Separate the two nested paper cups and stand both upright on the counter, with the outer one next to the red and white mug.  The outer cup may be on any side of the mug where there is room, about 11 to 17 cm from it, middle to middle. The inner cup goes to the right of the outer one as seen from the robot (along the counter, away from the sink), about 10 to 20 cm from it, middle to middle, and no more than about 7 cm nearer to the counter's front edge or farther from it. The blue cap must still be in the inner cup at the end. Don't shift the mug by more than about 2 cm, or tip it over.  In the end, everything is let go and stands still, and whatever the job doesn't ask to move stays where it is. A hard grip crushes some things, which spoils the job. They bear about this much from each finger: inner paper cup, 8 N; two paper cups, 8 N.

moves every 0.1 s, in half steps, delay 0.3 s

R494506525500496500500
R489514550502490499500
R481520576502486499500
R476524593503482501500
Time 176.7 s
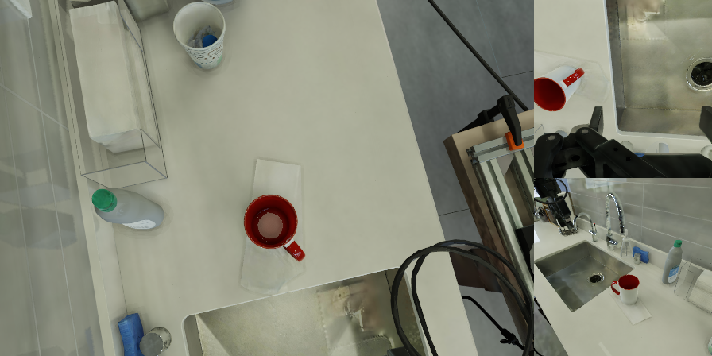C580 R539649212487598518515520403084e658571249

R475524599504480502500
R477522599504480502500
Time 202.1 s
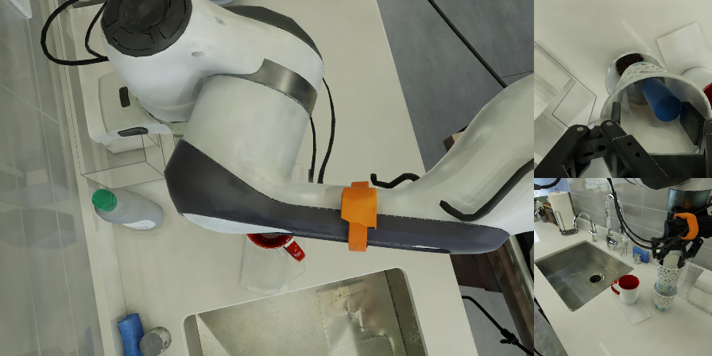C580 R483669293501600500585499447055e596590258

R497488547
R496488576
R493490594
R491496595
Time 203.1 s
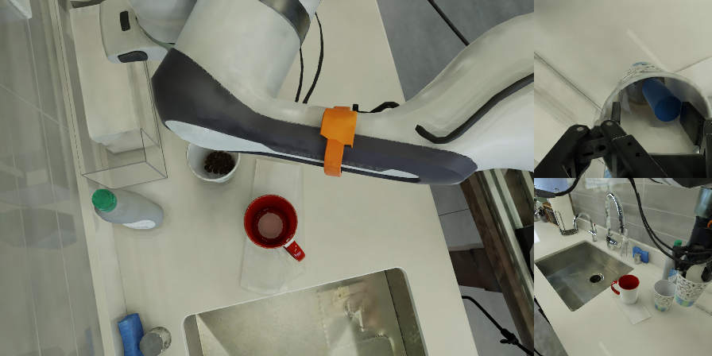C580 R482667315501600502583500445055e592596266

R484560538496494500500
R484576527495494503500
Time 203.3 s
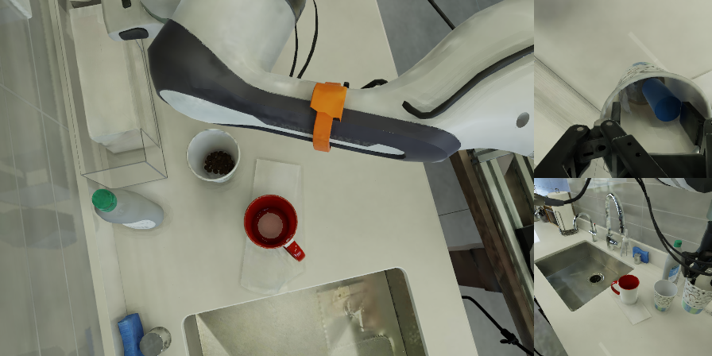C580 R482668321501600502583500445055e590598269

R483586518496494505500
R483574506497494507500
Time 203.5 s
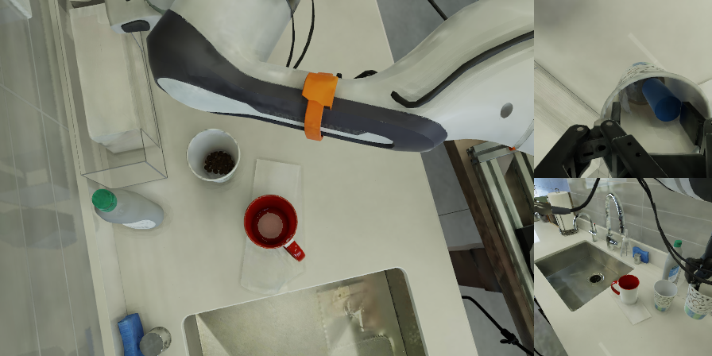C580 R482672324502600502583499445055e588601271

R487574499497494507500
R491570494497496507500
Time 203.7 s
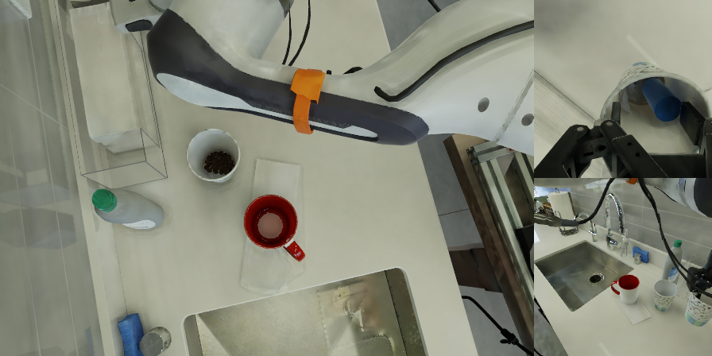C580 R481679327503600501584498445055e586604272

R496554493496496505500
R497550492496496505500
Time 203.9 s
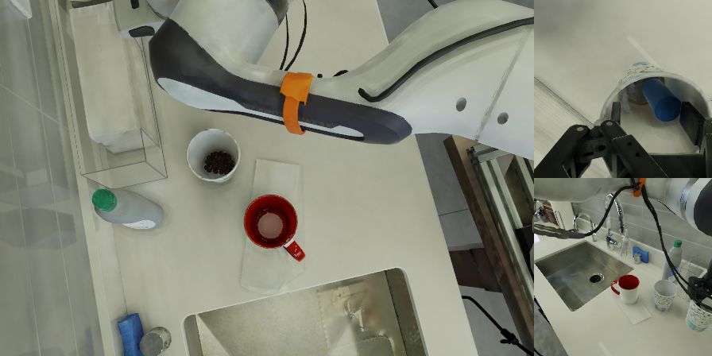C580 R481684328503600502584498445055e585605273

R499542494497496507500
R499540494495496508500
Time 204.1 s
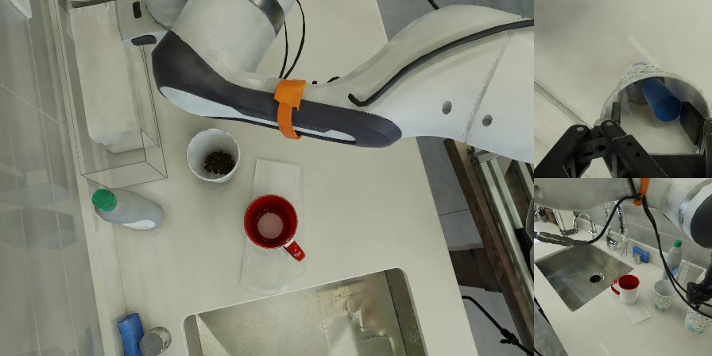C580 R480690328503600502584498446055e584607273

R500530493495496508500
R500526493496496505500
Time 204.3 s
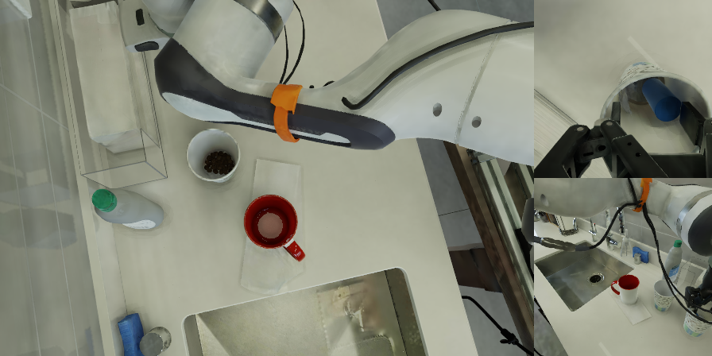C580 R480693328503600502584498446055e584607273

R499522494496496505500
R499520494496496505500
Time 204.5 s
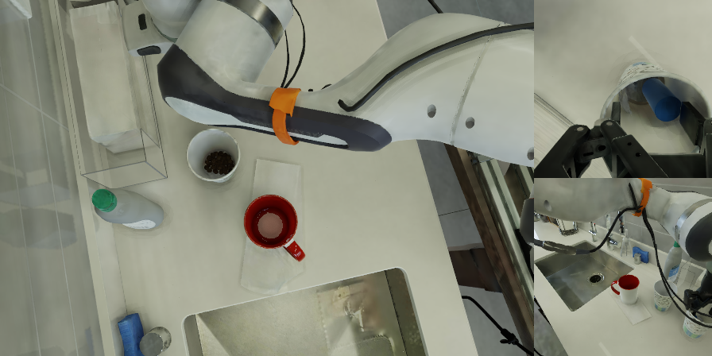C580 R480696328503600502584499446055e584608273

R497522495497496507500
R497518495497496507500
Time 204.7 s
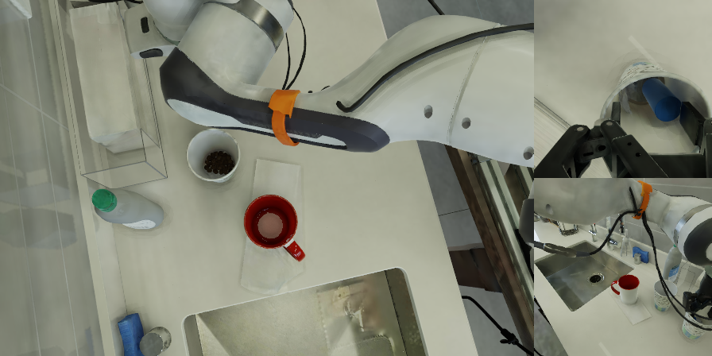C580 R480698327503600502584498446055e583608273

R500518496497496507500
R500518496496496505500
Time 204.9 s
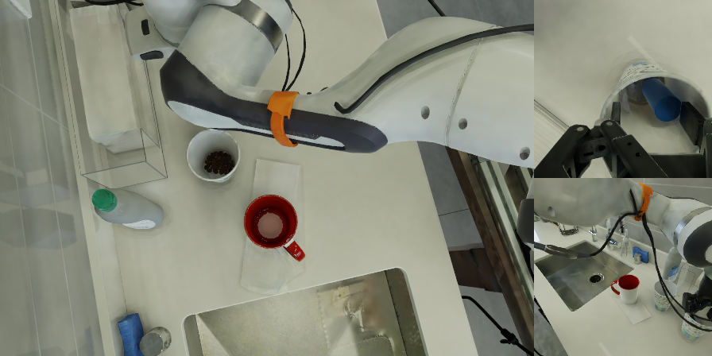C580 R480699327503600502584498446055e583608273

R500514496496496505485
R500510496496496505485
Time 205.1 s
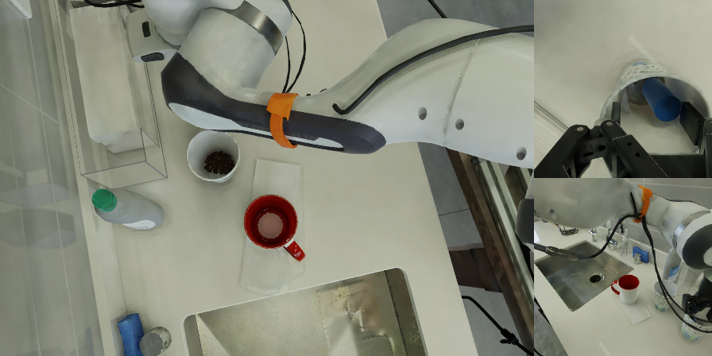C580 R480700327503600502584499446055e583609273

R499508494496496505487
R497506495497496507500
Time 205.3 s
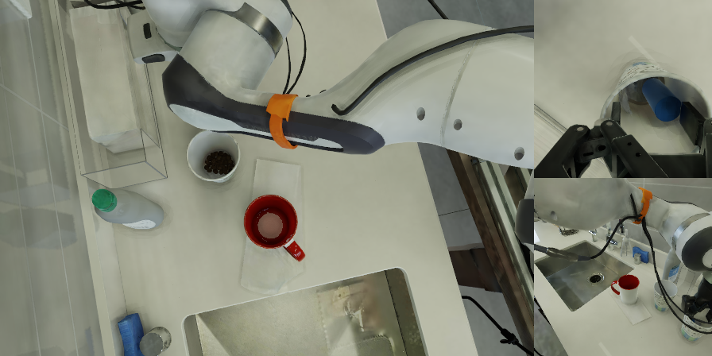C580 R480701327503600502584499446053e583609273

R497506495497496507500
R500500500500500500500
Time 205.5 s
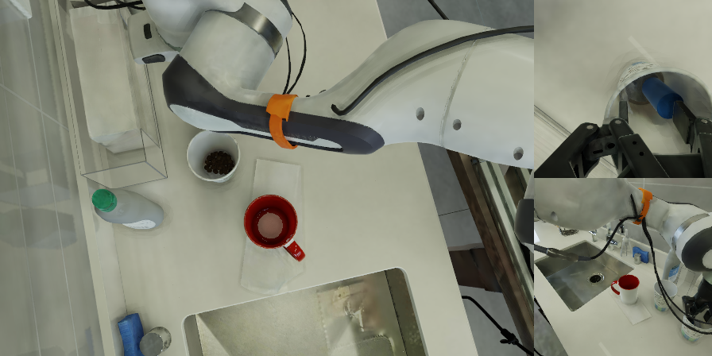C580 R480701327503600502584498446039e583609273

R500500500500500500500
hold
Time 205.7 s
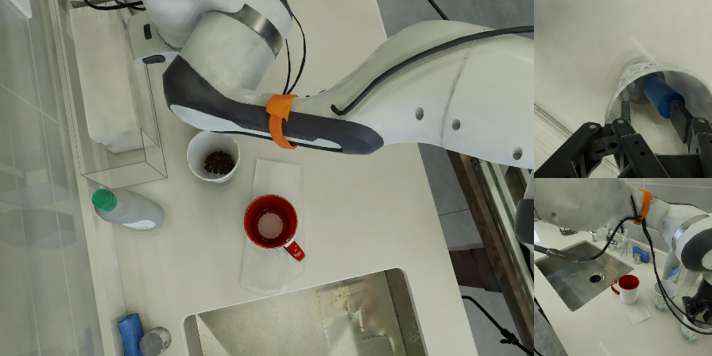C580 R480701327502600501584499446039e583609273

hold
R500474500
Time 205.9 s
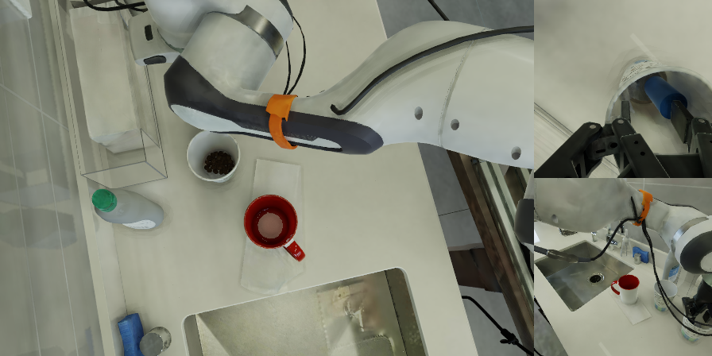C580 R480702327501600501584499446039e583609273

R500452500
R502418499
R508390497
R521380492
